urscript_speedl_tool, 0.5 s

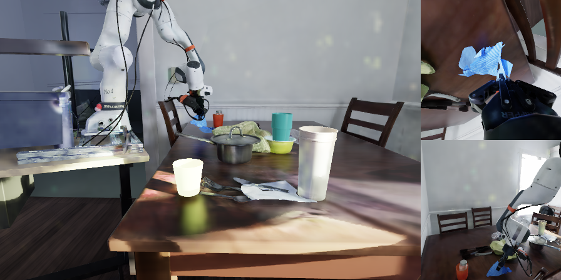R -63 210 1450, 8 89 46, -73 -26 64, 2. Camera 296, 0 23 97, 100 0 0

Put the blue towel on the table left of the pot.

speedl(in_tool([-0.011, 0.018, -0.027, -0.04, 0.00, 0.02]), a=5)
rq_move(254)
